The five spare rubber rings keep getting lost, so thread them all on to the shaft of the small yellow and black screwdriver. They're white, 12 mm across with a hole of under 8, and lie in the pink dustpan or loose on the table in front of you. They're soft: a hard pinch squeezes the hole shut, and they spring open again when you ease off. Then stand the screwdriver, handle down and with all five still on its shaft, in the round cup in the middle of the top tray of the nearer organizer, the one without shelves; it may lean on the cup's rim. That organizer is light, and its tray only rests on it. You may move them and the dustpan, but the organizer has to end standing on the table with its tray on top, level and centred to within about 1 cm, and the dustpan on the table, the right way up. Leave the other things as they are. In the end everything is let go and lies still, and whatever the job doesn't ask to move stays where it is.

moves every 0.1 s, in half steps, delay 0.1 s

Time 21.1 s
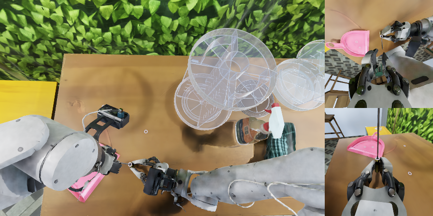C573 R488667246405511530529490595014e581587245 L477635251519597489588478459011e396564219

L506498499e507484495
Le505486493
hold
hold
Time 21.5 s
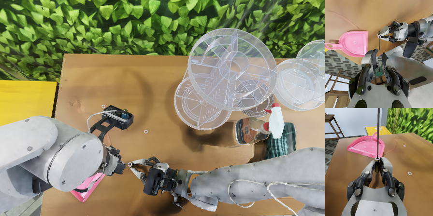C573 R488667246405511530529490595014e581587245 L478635250520597488588477458011e398563219

hold
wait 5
L488500501500500500511
L474500503500500500511
L444504505500498500507
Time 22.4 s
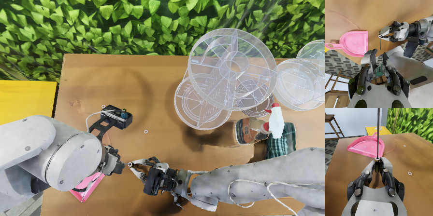C573 R488667246405511530529490595014e581587245 L476635251519597489588478458020e395564217

L424510503
L418532504502498504500
L422554503503500510500
L431582498502500514500
